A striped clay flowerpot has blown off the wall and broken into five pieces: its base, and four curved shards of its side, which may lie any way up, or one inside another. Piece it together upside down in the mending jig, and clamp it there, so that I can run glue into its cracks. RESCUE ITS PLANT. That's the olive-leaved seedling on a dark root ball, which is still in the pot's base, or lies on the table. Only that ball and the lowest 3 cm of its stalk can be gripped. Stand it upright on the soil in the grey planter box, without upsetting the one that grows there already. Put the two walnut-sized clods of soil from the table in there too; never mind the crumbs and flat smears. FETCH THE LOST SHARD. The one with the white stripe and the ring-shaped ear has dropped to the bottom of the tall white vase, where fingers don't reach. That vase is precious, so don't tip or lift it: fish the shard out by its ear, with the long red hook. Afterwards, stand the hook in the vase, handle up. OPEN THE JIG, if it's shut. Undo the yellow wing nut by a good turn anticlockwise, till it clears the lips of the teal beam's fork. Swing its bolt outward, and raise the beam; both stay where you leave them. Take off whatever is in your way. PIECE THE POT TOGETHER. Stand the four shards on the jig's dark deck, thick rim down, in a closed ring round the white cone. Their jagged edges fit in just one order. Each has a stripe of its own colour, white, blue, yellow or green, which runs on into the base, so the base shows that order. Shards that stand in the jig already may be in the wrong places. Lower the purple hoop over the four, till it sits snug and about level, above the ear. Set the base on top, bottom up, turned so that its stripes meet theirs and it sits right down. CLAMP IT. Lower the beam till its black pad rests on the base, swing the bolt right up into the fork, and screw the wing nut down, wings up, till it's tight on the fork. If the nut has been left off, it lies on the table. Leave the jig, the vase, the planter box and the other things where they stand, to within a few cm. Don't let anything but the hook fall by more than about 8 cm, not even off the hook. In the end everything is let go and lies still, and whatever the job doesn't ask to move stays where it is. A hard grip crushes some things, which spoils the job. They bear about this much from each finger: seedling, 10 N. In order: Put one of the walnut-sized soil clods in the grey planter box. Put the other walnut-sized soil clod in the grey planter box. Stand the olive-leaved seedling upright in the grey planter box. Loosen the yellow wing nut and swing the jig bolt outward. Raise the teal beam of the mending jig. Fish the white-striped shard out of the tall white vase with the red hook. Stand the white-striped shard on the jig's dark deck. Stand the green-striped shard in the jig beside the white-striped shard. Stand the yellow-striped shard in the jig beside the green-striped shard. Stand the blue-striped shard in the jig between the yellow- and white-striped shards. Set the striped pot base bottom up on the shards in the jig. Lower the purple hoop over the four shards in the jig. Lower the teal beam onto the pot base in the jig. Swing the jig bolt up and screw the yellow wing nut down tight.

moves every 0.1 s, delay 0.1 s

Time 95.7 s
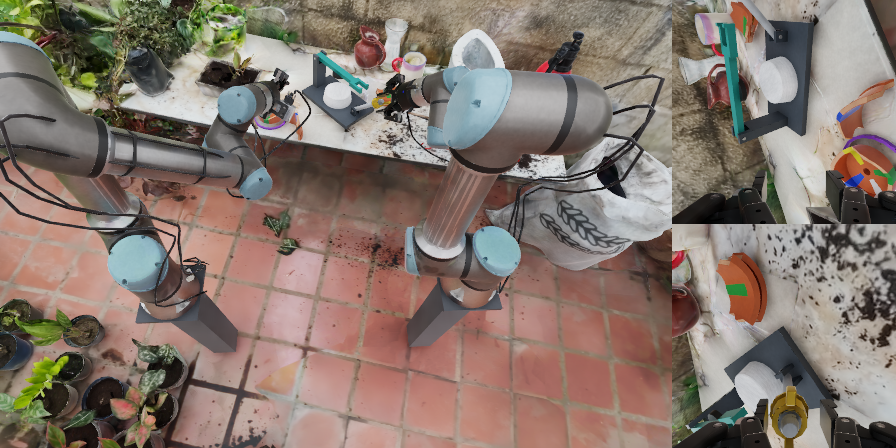C561 R535708472449570550496556417046 L462690465519556581454578457052

hold
hold
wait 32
R509487491 L520503506
R518474481 L541506511
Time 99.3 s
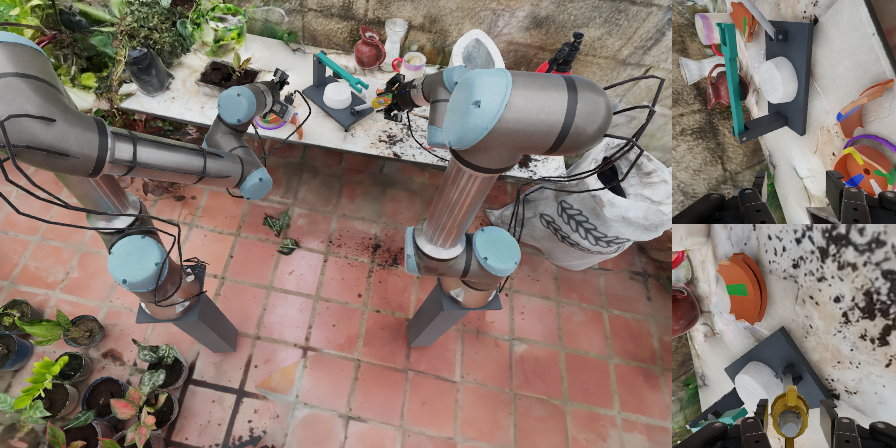C561 R535707472449570550496556417046 L462690465519556581454578457052

R521469479 L560509517
R521469479 L573511520
R534478470490511510500 L580512522
R547486461479523521500 L583513523
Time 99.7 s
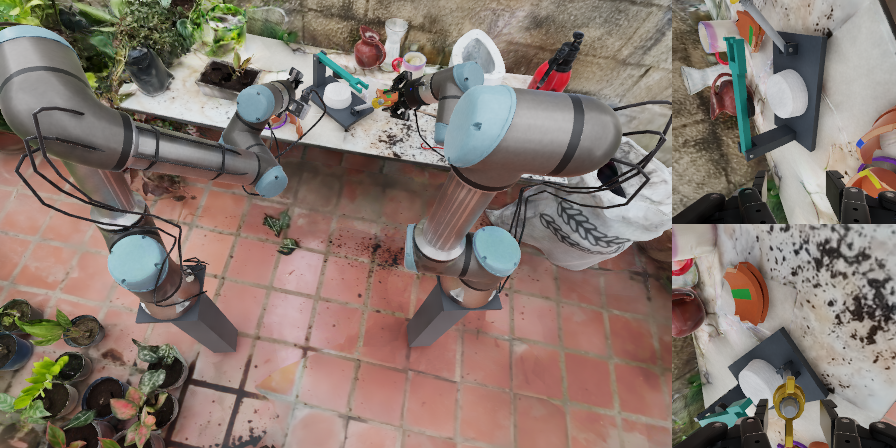C561 R539701467449570550495556417046 L474692468519556581454578457052

R560492451469533530500 L585513523
R569496445461540536500 L585513523501500500500
R573498441457544538500 L586514523
R575498440455546539500 L586514524
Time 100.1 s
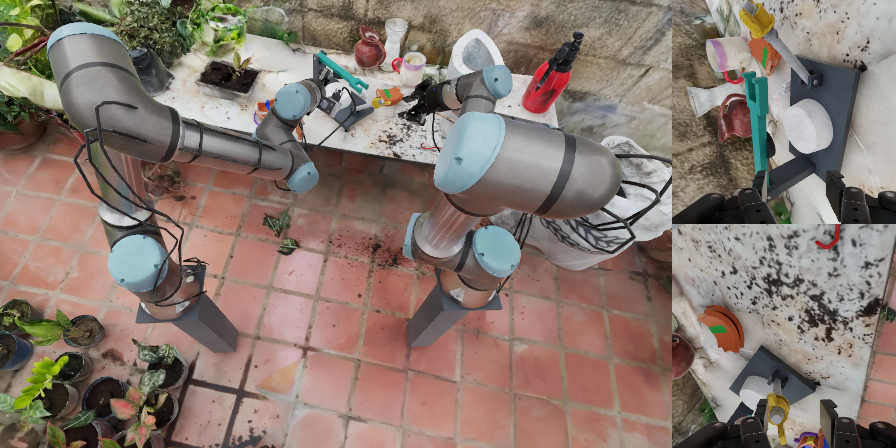C561 R553699457446570546466532412046 L494695474519556581454578457052

R575498439453546539500 L573512520
R575498439452546538500 L559510516
R575498439450546537500 L541510516
R576497440450546536500 L526512517
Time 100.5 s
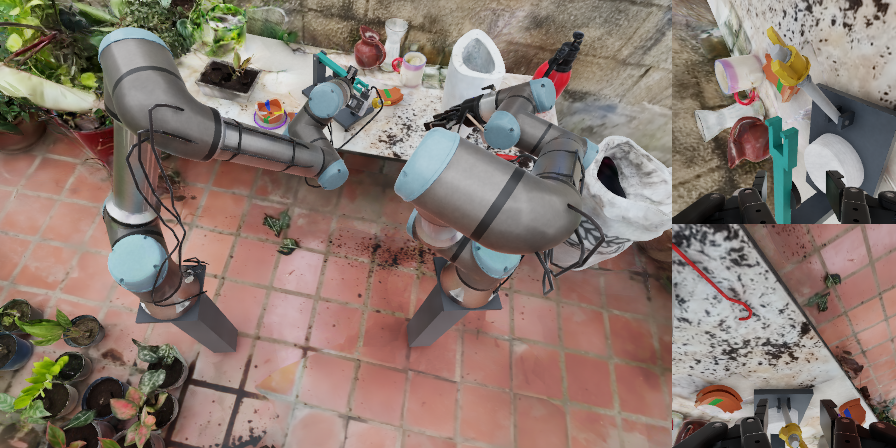C561 R572699443440569540432482429046 L512698479520555581454578458052

R579500445448546535500 L517515522
R581502451447545534500 L512518526
R585509464446545533500 L510521532
R588515475445544532500 L509524535
